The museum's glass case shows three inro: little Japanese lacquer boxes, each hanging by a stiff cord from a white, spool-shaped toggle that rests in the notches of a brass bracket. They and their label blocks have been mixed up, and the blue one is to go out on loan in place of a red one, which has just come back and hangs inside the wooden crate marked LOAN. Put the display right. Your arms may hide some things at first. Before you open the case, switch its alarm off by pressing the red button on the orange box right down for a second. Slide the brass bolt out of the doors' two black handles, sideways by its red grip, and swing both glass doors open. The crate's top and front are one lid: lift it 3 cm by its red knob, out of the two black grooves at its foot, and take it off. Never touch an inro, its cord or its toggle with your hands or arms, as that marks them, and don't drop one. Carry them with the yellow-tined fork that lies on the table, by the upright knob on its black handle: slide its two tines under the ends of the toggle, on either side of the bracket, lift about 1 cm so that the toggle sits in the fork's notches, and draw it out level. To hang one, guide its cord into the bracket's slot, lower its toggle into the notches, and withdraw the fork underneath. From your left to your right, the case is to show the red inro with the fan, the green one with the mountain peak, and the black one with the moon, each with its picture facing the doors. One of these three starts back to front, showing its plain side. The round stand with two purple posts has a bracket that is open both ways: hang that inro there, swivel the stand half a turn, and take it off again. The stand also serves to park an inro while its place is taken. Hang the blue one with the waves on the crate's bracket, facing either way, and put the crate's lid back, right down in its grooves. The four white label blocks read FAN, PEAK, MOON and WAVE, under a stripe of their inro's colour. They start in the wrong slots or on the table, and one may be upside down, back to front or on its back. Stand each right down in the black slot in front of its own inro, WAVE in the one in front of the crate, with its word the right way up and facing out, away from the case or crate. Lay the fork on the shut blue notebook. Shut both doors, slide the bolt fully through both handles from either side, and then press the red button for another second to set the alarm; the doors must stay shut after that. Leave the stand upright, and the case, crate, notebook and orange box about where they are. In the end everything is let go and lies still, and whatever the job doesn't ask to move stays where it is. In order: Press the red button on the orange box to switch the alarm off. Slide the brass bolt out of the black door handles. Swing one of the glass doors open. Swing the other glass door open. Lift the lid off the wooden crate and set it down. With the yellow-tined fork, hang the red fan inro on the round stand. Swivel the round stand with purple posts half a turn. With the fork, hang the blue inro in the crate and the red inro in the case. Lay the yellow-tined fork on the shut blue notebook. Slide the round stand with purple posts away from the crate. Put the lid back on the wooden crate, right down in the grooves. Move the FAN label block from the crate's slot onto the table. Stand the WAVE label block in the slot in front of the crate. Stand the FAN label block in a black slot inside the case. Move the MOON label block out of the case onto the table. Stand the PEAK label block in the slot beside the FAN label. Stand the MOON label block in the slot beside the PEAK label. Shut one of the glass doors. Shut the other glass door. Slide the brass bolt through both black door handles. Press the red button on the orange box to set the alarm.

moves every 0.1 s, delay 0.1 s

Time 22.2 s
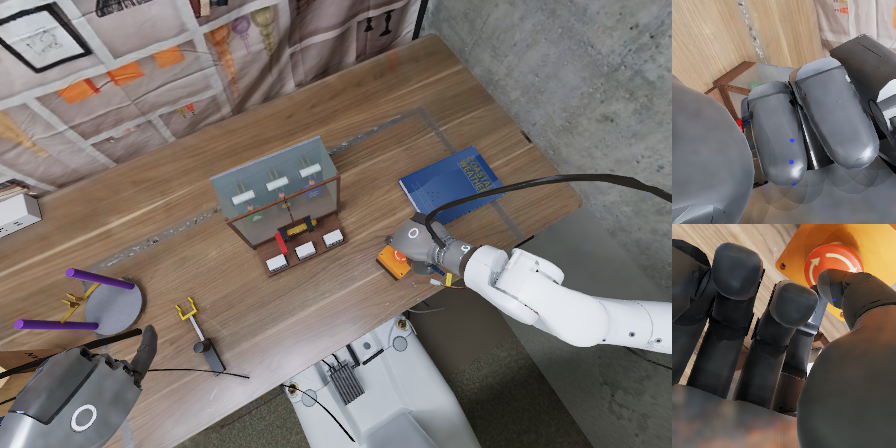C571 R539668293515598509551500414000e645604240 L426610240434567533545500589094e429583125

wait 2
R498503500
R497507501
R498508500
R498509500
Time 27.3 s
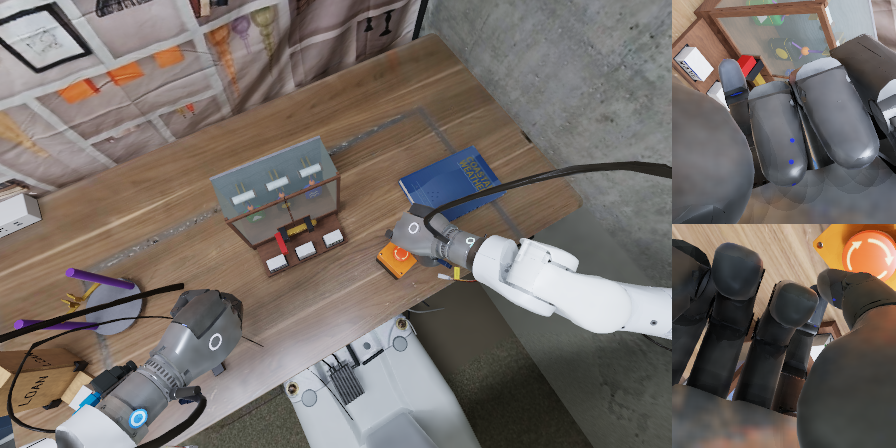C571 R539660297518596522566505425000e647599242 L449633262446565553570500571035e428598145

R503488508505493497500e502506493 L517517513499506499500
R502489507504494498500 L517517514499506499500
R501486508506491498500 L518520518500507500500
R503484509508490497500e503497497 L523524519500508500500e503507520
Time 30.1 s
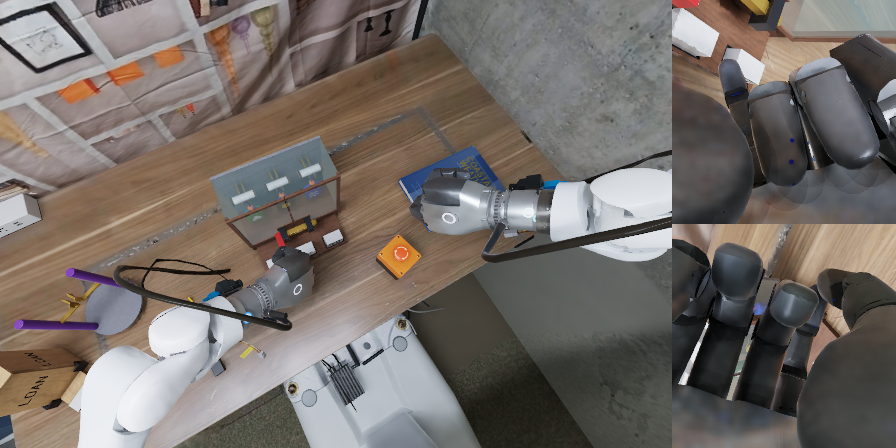C571 R546632312503567574600499497000e647594244 L475660286467564569590500543035e433607171

R499497500
R499498500
R499498500
R499498500
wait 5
L496510509
L493518517
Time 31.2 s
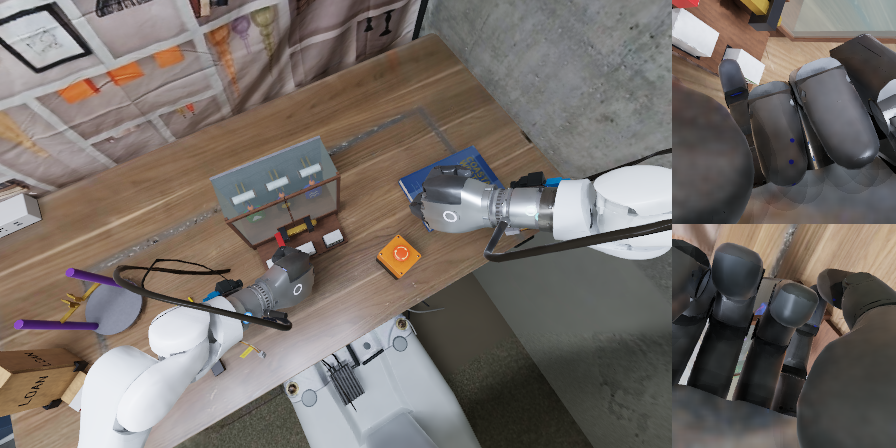C571 R546630312502566575600500498000e647595244 L475661287467564569591500542035e434607172

L495517513
L496515511
L496513512
L495513511
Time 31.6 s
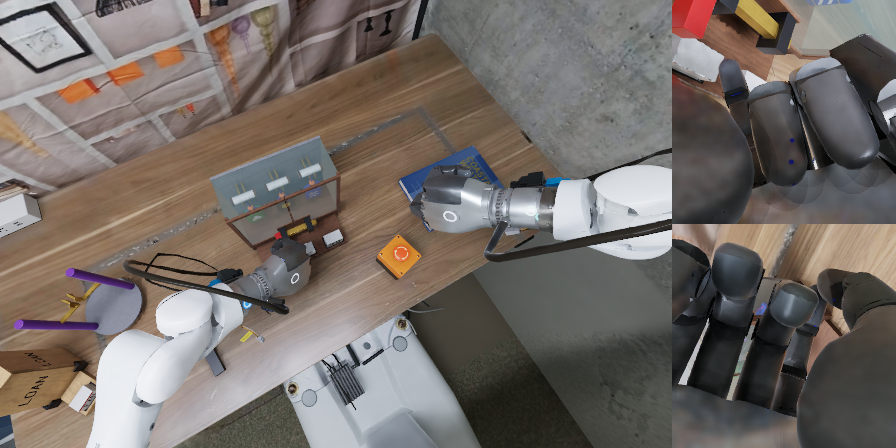C571 R546630312502566575600500498000e647595244 L473667292467564569591500542035e435608176

L497508505
L497506505
L497505506
L497506506
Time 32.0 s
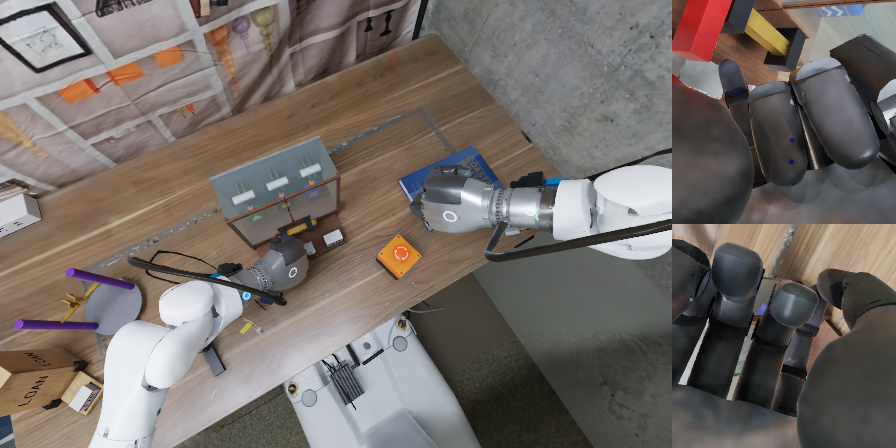C571 R546630312502566575600500498000e647595244 L471670295467564569591500542035e436608178

L497506505
L498505504
L500504502500500500489
L501504500500500500489
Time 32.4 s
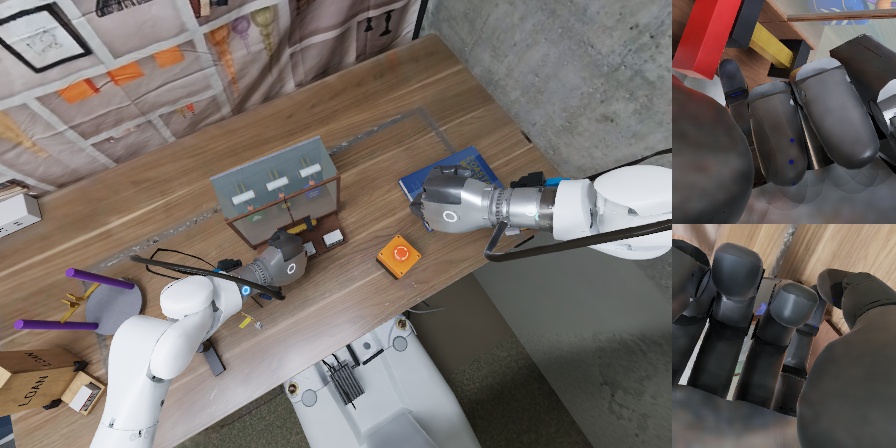C571 R546630312502566575600500498000e647595244 L470672297467564569591500543033e437608180

L502504499499500500487
L502505498499500500493
L501504498500500500481
L499502499500500500485
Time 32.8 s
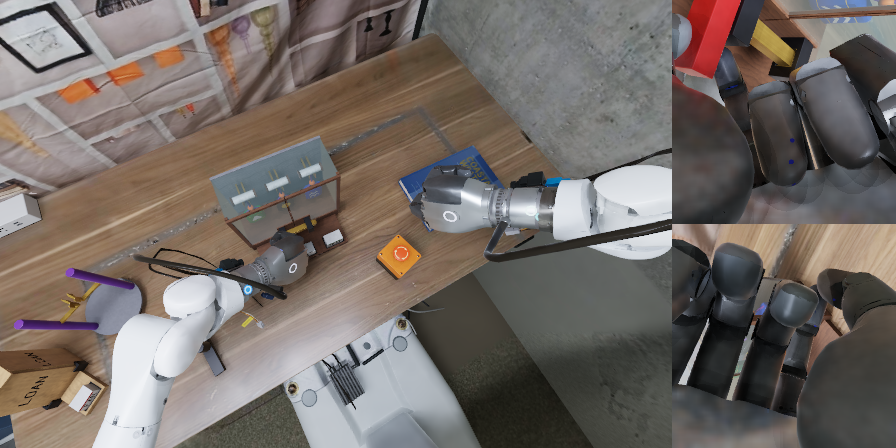C571 R546630312502566575600500498000e647595244 L471673297467564569591500542015e438608181

L499502499500500500491
L500502498499500500491
L500502498499500500491
L499502499
L499502499
L500501499
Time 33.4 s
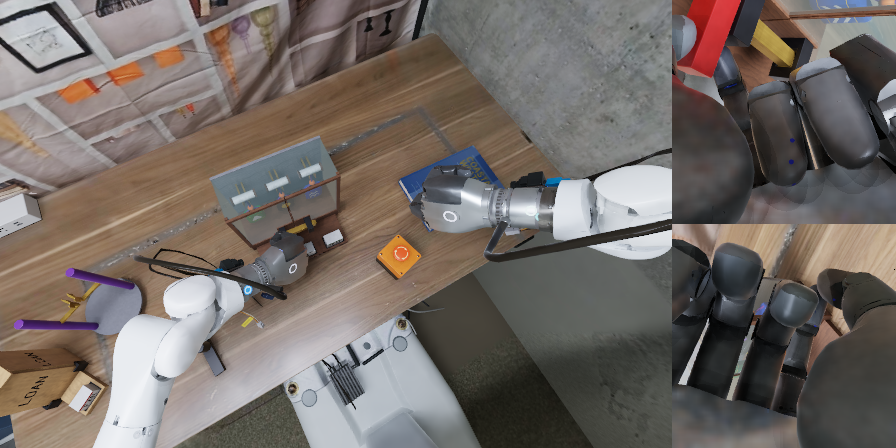C571 R546630312502566575600500498000e647595244 L471673297468564569591500542013e438608180

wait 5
L494500498
L489499497
L479499493
L472499490
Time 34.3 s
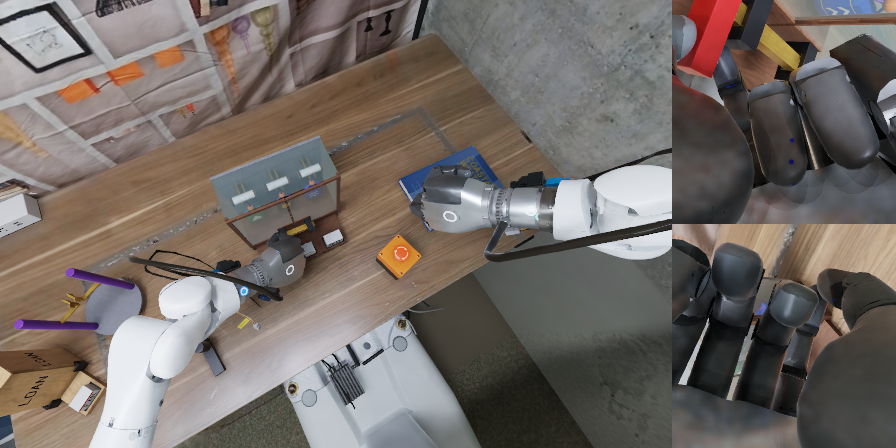C571 R546630312502566575600500498000e647595244 L469673296468565569591500542012e437607179

L468498489
L469498489
L470497489
L471497490
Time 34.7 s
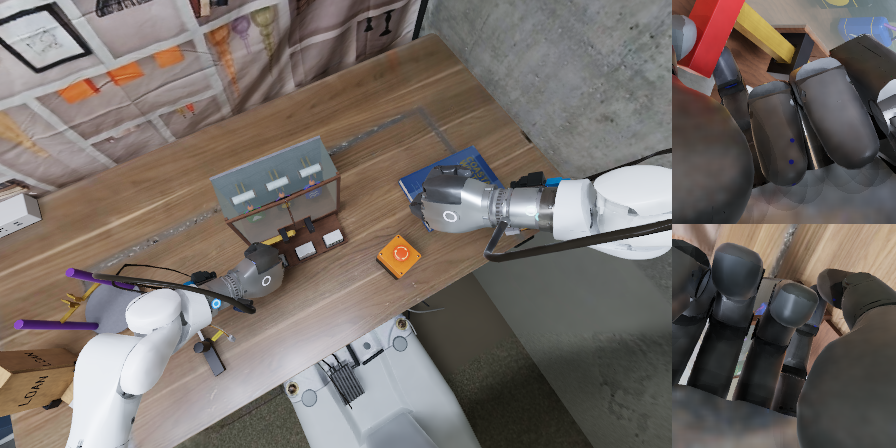C571 R546630312502566575600500498000e647595244 L457674290468566568591501542012e433605174

L472498488502499500491
L473500486503498499491
L476504480502496500491
L479505476501493501491
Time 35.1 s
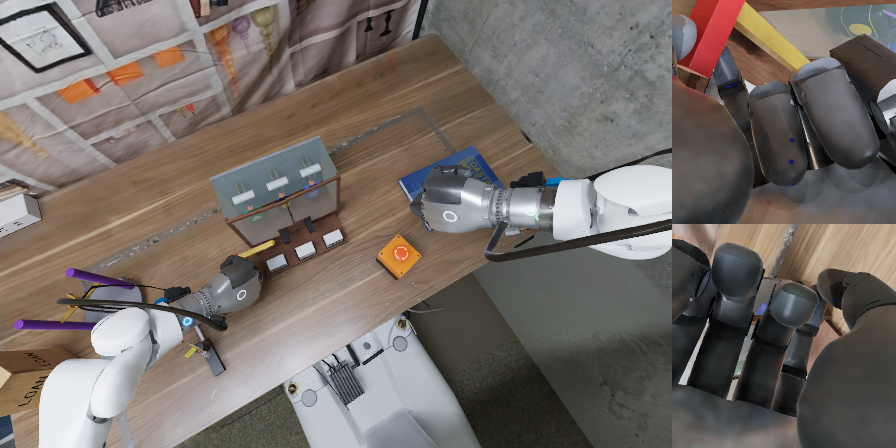C571 R546630312502566575600500498000e647595244 L446676284466565568590501545012e430603167

L482505474501492501491
L490501486501496501491
L487504493500495502491
L483505496500493503491
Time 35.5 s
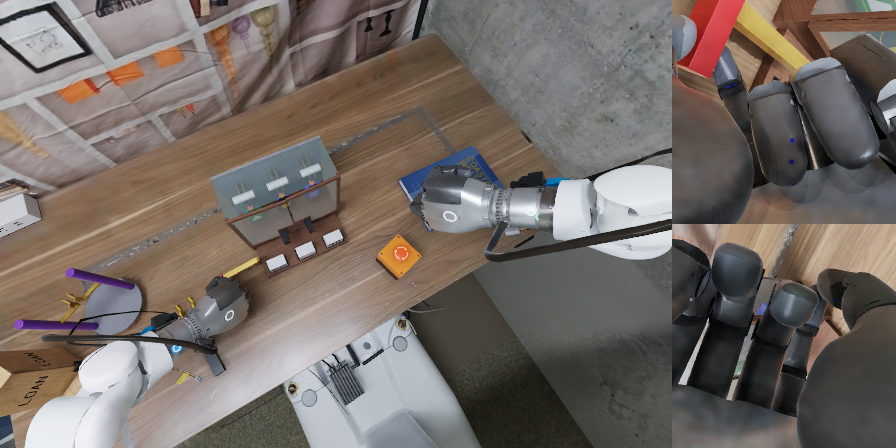C571 R546630312502566575600500498000e647595244 L439680274458565563585504553012e429602157

L481508493500492503491
L487504496500494501491
L496504501
L499506504
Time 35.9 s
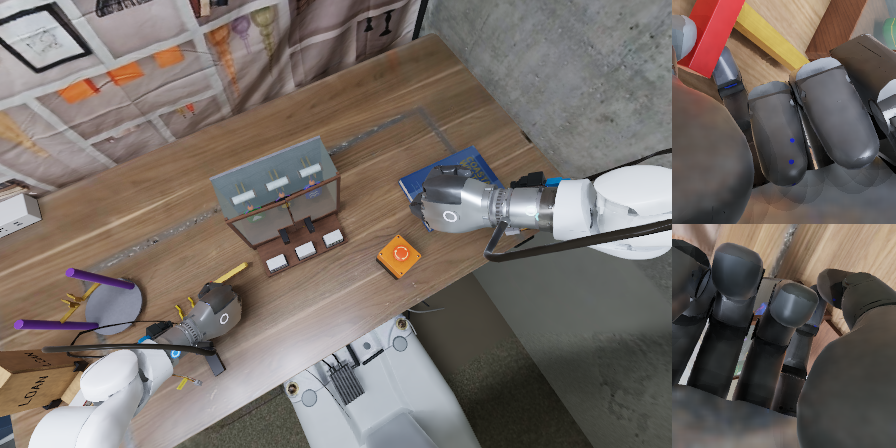C571 R546630312502566575600500498000e647595244 L433684271451565557580507560012e429603155

L500508504
L502507503
L502504504
L502501504
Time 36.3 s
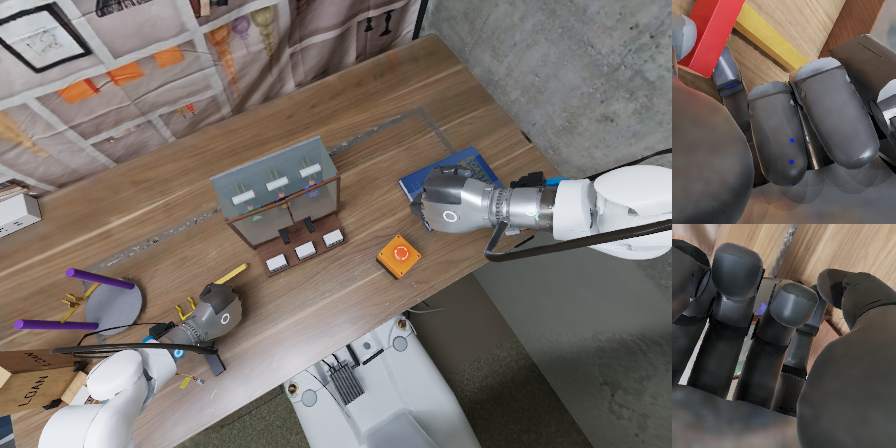C571 R546630312502566575600500498000e647595244 L432688271450565557579507561012e430605155

L502501504
L501503504
L501503504
L502501504
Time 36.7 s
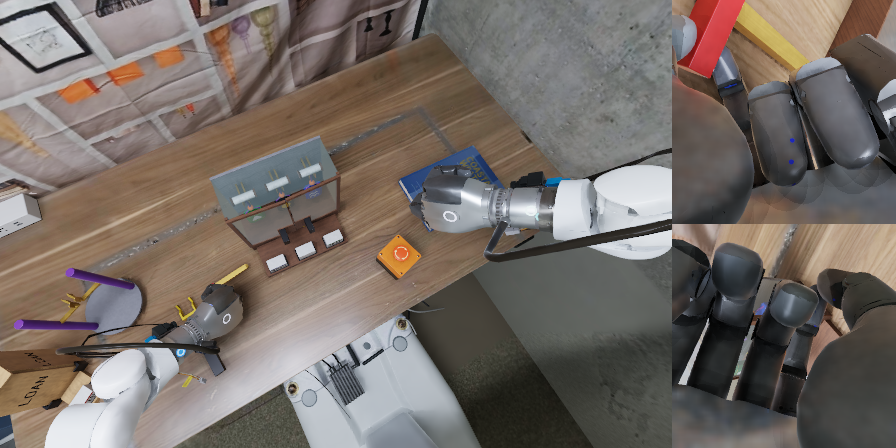C571 R546630312502566575600500498000e647595244 L432690271450565557579507561012e430605156

L502500503
L502499502
L502499502
L502499502
L502499502
L502499501
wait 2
L500497501500501500523
L499495501500501500523
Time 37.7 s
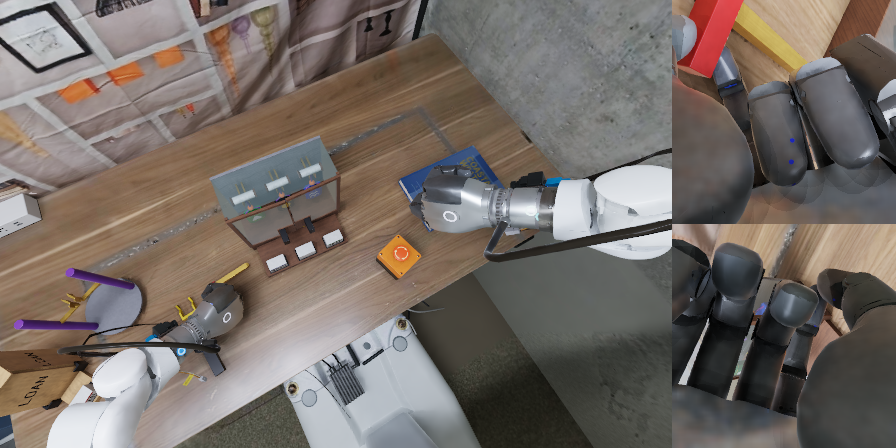C571 R546630312502566575600500498000e647595244 L432690272451565558579506560013e430606156

L498495501500500500516
L498496502
L498497501
L498496501
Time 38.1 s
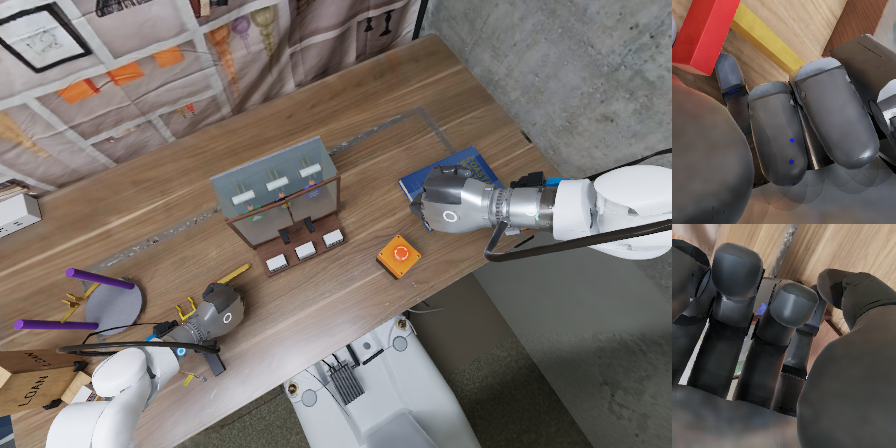C571 R546630312502566575600500498000e647595244 L433690272451565558580506560029e430606156

L498496502
L497497502
L497498501
L498498501
hold
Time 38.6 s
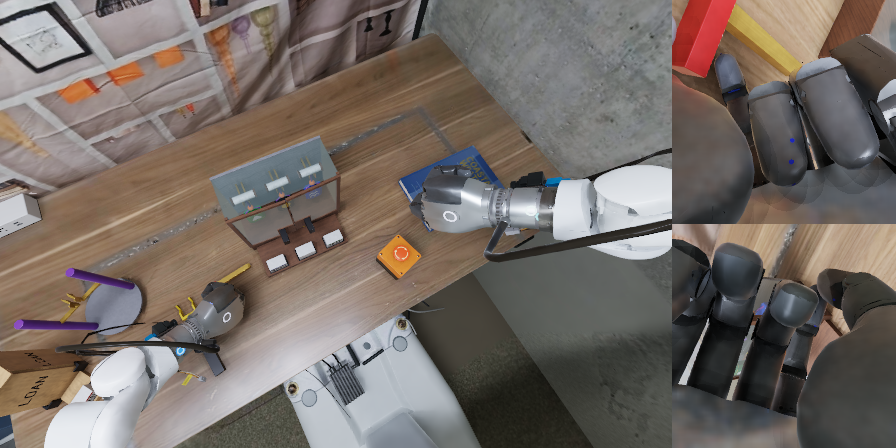C571 R546630312502566575600500498000e647595244 L432689272451565558580506560029e430605156

hold
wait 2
R487508497502497500514 L502492497
R475516494505495501511 L504483494
R467522488505494501508 L506477494
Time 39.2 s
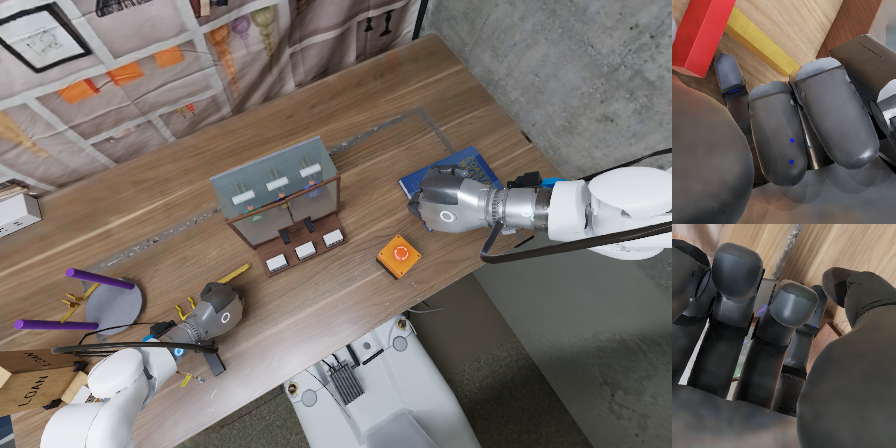C571 R543632313501564577600500499005e646596244 L432687272451565558579506560029e430604155

R478516489502496501500 L506486496
R477515490502496501522 L504483494501499500500
R473516493505496501522 L502477489500497500500
R466522487505494502512 L500470488500497500500
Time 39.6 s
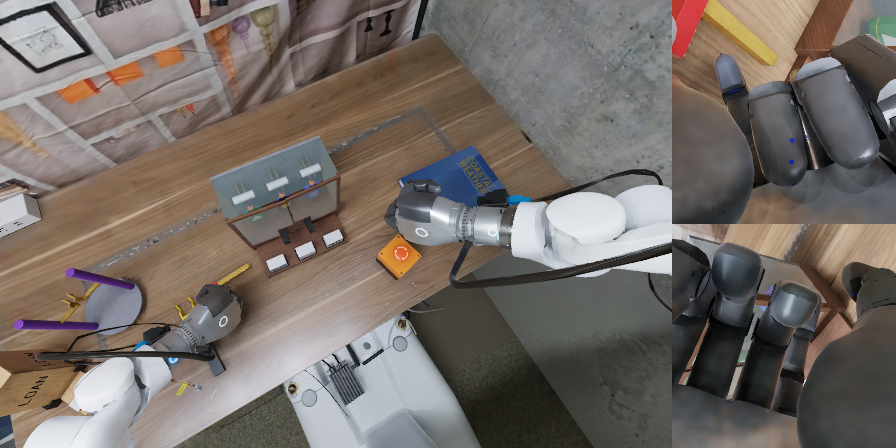C571 R534638311496559581600500505024e643601245 L434679269450565557578506562029e428601152

R477515489502495501500 L501480494
R478515489502495501500 L499480493501498500500
R473515493504495501500 L499475487500495500500
R467522487504494501500 L496466485501494500500
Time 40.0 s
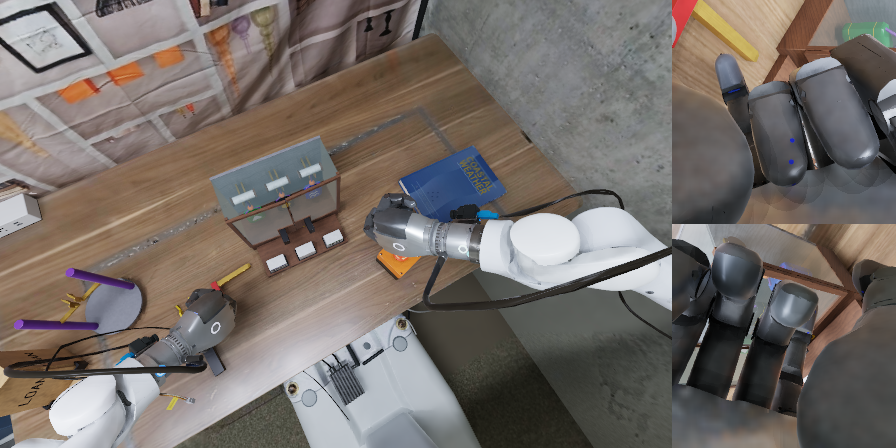C571 R525644309490554584599501511030e640606245 L433670265448566555575505566029e426596146

R477515489502496501500 L498476492501497501500
R478515490502496501500 L498478492501497501500
R473517493505496501500 L499473488500495499500
R467522489505494501500 L496465486501494500500
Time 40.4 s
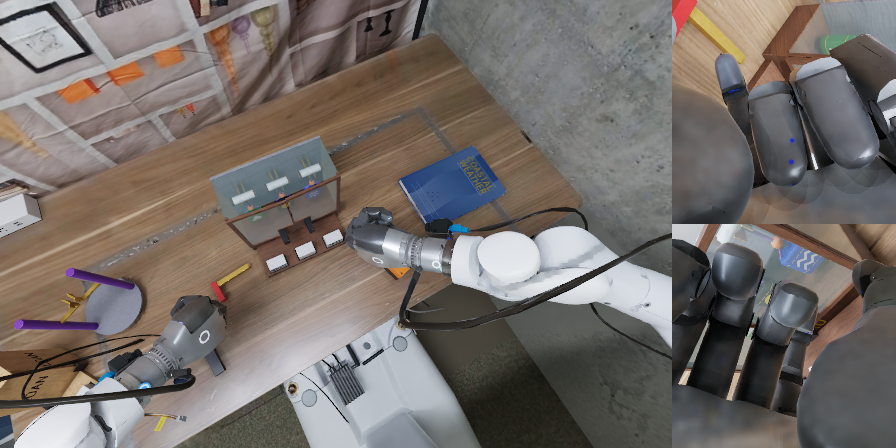C571 R515649306485548586599501517030e635611246 L432659261445566551571504571029e425589140

R478517489501496501500 L496476493501497501500e501493488
R479516490502496501500 L498478492501497500500e502495489
R474517493505496501500 L499473488500495499500
R468523488504494501500 L494464486501494501500
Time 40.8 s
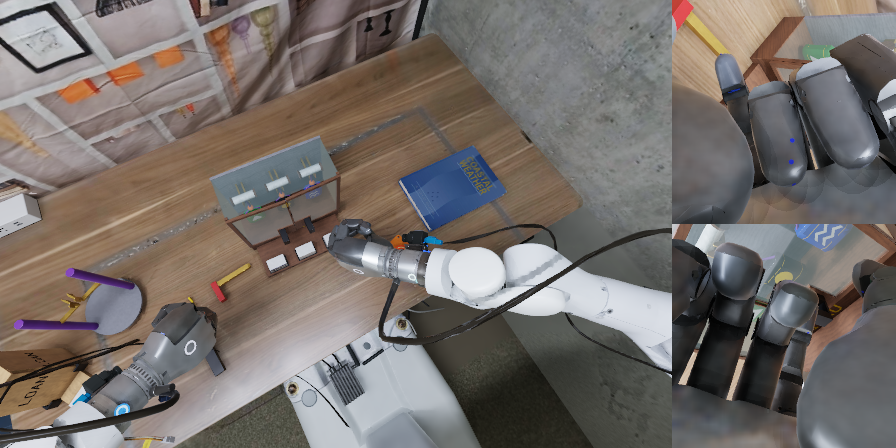C571 R506655304479542588597501522030e630616246 L432649256442567548566503575029e425583135

R478517490501496501500 L496476493501496501500
R479516492502496501500 L497479491500496501500e504489490
R474517494505496501500 L499474487500495499500e507498487
R469522489505495501500 L495464487501495500500
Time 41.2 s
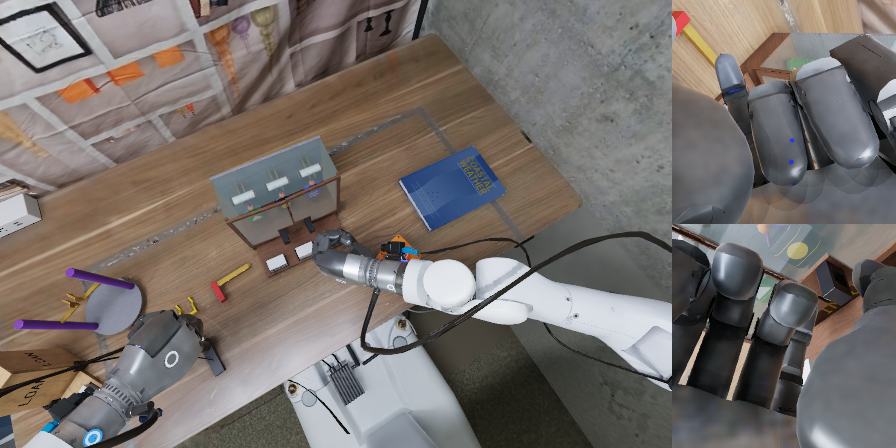C571 R497661301474537589596501528030e625621245 L430639252439567543560503580029e426575130

R479516489502496500500 L495474493502496500500
R491508493 L494474493502496500500e503519495
R498502499 L496471488501495499500e503523496
L496465489501494500500
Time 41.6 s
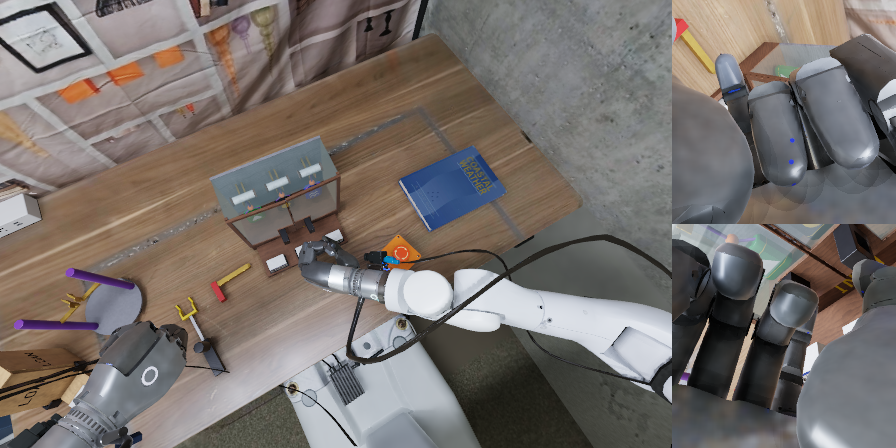C571 R490666299470534589595500532030e620623245 L429628247437567539555502583029e428578126

L495473494502496501500
L497481494501497501500e501512502
L498484493500497499500e500514503
L499482496501497500500
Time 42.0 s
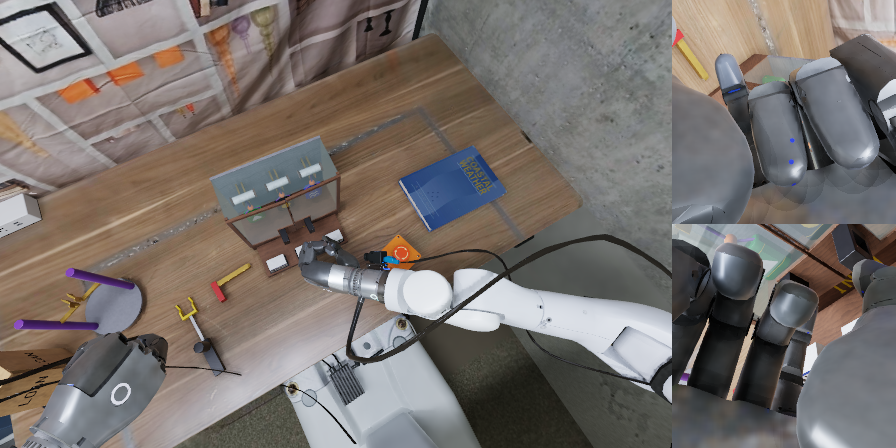C571 R490666299470534589595500532030e620623245 L428618244435567536550502587030e429582125

L497485496
L498488496501498500500
L499492496e500507502
L499494497e500508504
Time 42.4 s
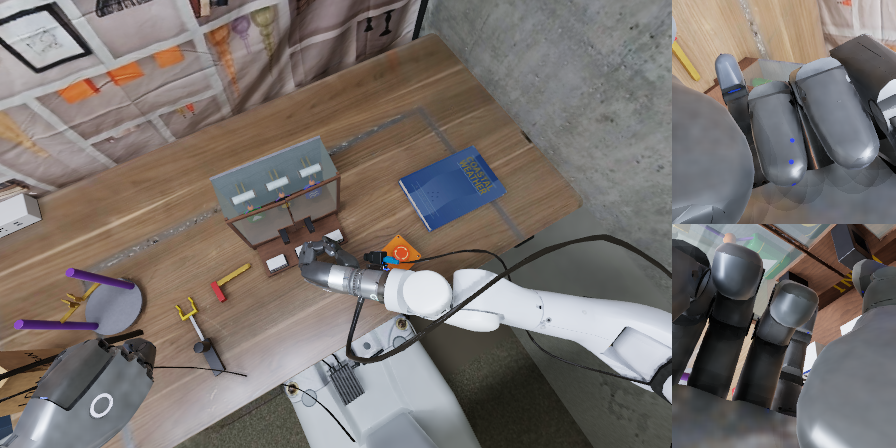C571 R490666299470534589595500532030e620624245 L427613242434567535547501588030e429583126

L500493498500499499500
L499493498
L497493498500498500500
L498496499e500506503
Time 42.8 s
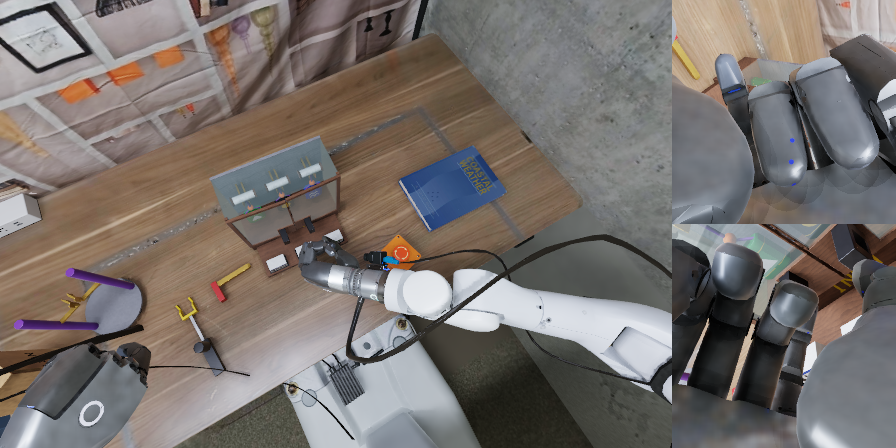C571 R490666299470534589595500532030e620624245 L427610241434567534546501589030e429584126

Le500508503
hold
hold
hold
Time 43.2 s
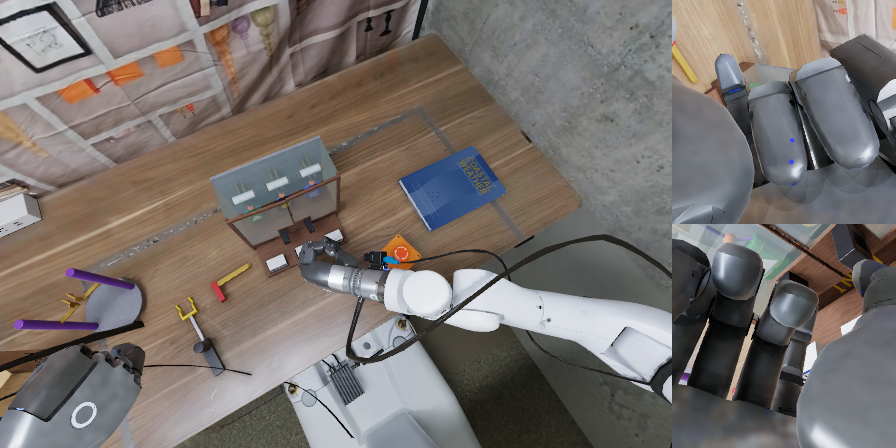C571 R490666299470534589595500532030e620623245 L426609241434567533545500589030e428585127

hold
R498507509500499500500
R497513516500497500500
R499513516
R499509515
R497507513
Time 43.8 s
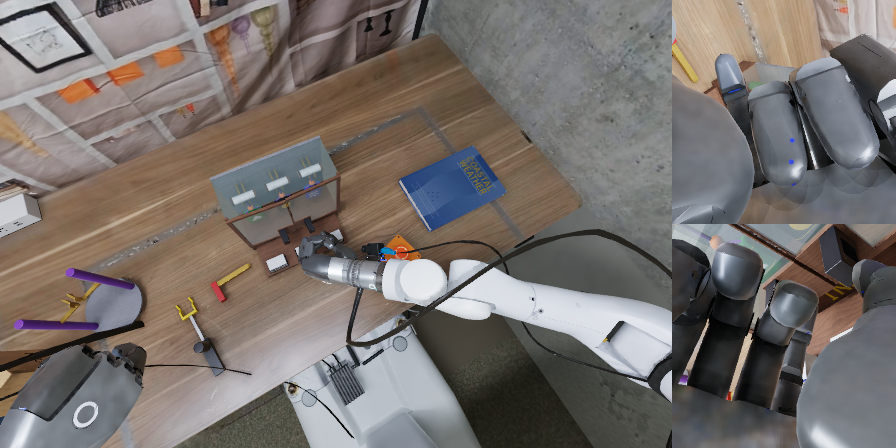C571 R489670303467534588594500535030e619623247 L426609241434567533545500589030e428585127

R497505511
R498504509
R498503508
R498502508
